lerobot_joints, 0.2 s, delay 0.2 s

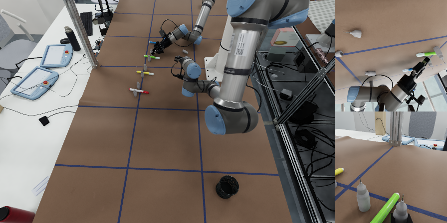R joints 20 -63 71 -19 54 46, 548 -159 26, 81 29 -51, 34 -94 1, 20. L joints -20 -105 -93 -181 -97 -175, 321 82 170, 19 -88 -43, 96 6 29, 40. Camera 383 1114 1006, 2 -57 -82, -100 -3 0
{"right_j1.pos": 20.4, "right_j2.pos": -63.0, "right_j3.pos": 70.7, "right_j4.pos": -19.3, "right_j5.pos": 54.4, "right_j6.pos": 46.3, "right_grip.pos": 22, "left_j1.pos": -20.0, "left_j2.pos": -104.8, "left_j3.pos": -93.5, "left_j4.pos": -181.2, "left_j5.pos": -97.2, "left_j6.pos": -175.0, "left_grip.pos": 45}

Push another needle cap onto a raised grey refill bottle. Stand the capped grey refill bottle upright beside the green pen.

{"right_j1.pos": 20.4, "right_j2.pos": -63.2, "right_j3.pos": 71.4, "right_j4.pos": -20.0, "right_j5.pos": 54.5, "right_j6.pos": 46.3, "right_grip.pos": 38, "left_j1.pos": -20.4, "left_j2.pos": -105.7, "left_j3.pos": -98.5, "left_j4.pos": -164.8, "left_j5.pos": -103.3, "left_j6.pos": -163.0, "left_grip.pos": 46}
